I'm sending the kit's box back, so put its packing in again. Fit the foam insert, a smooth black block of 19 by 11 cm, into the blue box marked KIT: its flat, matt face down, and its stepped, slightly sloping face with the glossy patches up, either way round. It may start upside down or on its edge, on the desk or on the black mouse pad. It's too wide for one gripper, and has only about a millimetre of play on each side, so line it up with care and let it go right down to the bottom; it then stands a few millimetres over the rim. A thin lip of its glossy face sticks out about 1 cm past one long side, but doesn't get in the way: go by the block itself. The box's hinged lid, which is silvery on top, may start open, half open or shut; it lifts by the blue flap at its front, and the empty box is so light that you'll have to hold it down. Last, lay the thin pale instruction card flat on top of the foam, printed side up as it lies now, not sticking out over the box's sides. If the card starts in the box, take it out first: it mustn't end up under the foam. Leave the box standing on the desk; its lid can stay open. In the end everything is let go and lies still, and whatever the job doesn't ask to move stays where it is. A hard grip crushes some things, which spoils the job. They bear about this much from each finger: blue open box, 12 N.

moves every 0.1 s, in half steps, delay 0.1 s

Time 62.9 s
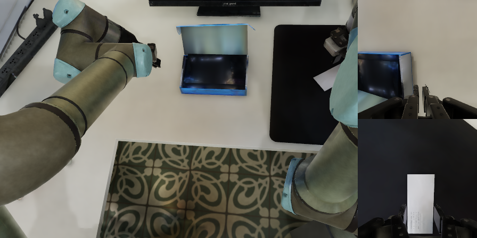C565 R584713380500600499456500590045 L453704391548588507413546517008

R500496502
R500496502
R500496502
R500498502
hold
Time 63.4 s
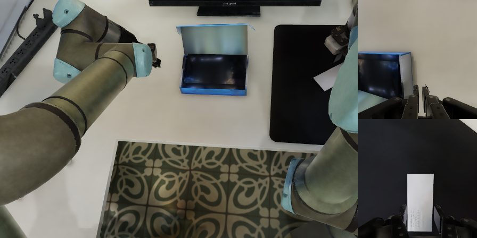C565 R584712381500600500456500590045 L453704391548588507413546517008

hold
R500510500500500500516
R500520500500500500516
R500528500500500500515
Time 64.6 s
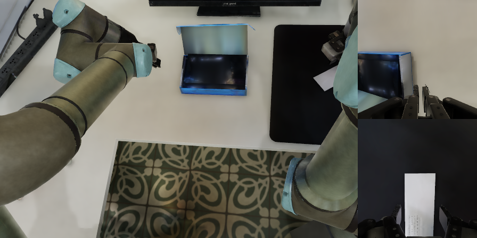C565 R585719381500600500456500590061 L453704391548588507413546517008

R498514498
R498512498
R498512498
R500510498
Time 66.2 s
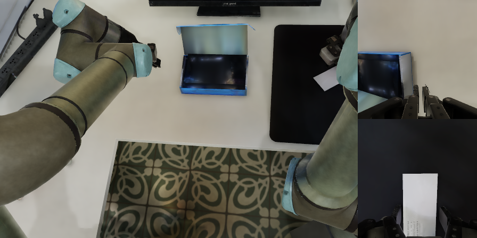C565 R585724381500600500456500590061 L453704391548588507413546517008

R498506498
R499506496
R501504496
hold
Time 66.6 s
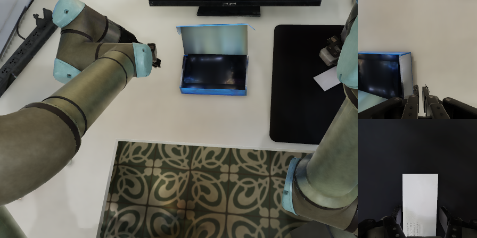C565 R584725381500600500456500590061 L453704391548588507413546517008

hold
hold
R500504498
hold
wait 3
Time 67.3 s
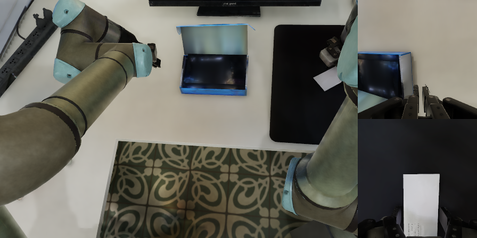C565 R584725381500600500456500590061 L453704391548588507413546517008

R498500500
R498498500
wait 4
R500498502500500500490
R500500502500500500490
R502500502500500500491
hold
hold
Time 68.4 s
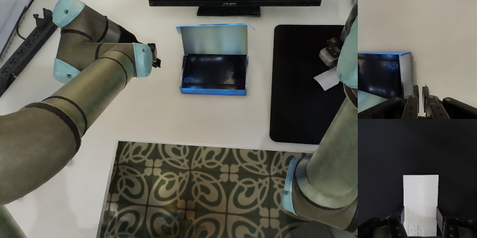C565 R584725381500600500456500590051 L453704391548588507413546517008

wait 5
R500496498
R500492498
R500486498
R500480502
R500472502500500500494
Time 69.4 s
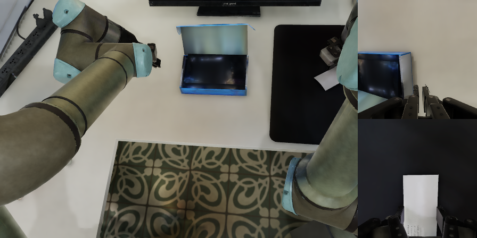C565 R584724381500600499456500590051 L453704391548588507413546517008

R500468502500500500494
R498466500502500500494
R498466500
R498464500
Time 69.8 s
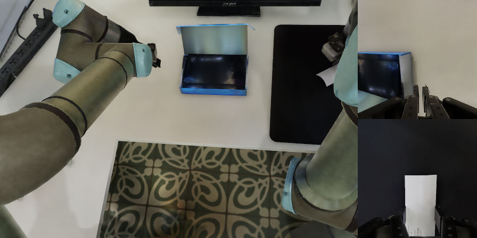C565 R585719381500600500456500590046 L453704391548588507413546517008

R500464502
R500464502
R500474502
R498486500
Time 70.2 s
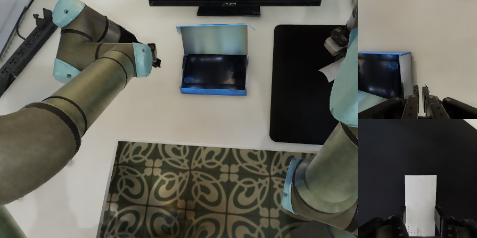C565 R585713381500600500456500590046 L453704391548588507413546517008

R498496500
hold
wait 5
R488500498500502500500
R477498493500504500500
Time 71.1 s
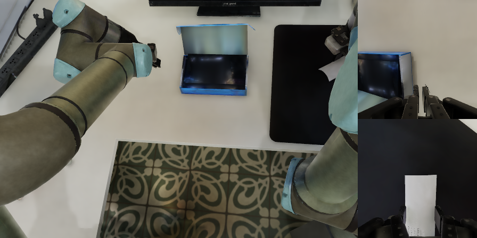C565 R584711381499600500456499590046 L453704391548588507413546517008

R469498490500506500500
R469498490500506500500
R469498490500506500500
R467498489500506500500
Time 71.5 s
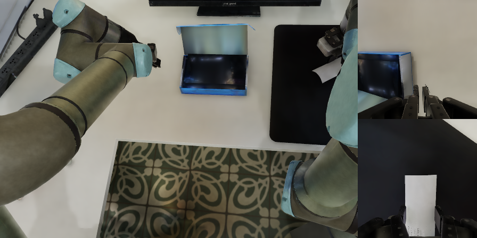C565 R579711379499600500459499591046 L453704391548588507413546517008

R467498489
R467498489502504500500
R469498490502506498500
R469498490502506498500
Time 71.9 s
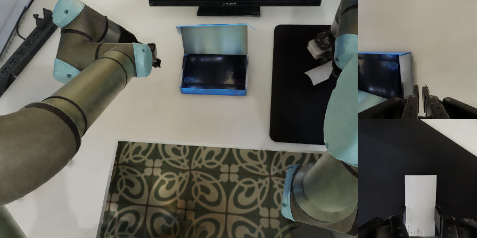C565 R573711377499600501462499592046 L453704391548588507413546517008

R469498490500506500500
R469498490500504500500
R469498490500506500500
R469500490502506500500
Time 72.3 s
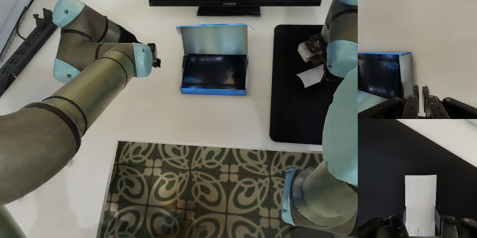C565 R568710375500600501465499594046 L453704391548588507413546517008

R469498490502506500500
R469498492502506500500
R469498492
R469500492500506500500
